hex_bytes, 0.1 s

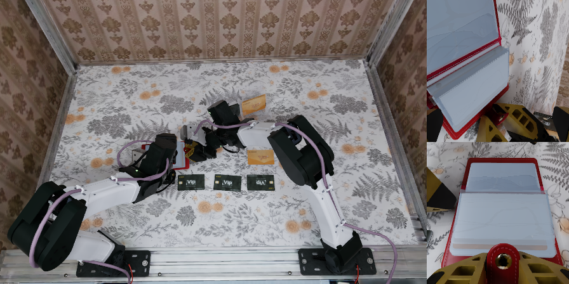R -111 924 504, -83 55 -8, -9 1 100, 20. L -165 885 471, 9 68 73, 9 -74 67, 93. Camera 947, -3 86 50, 100 3 0

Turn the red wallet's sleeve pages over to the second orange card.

7FE800805800800800E217FD7F480280380380E007
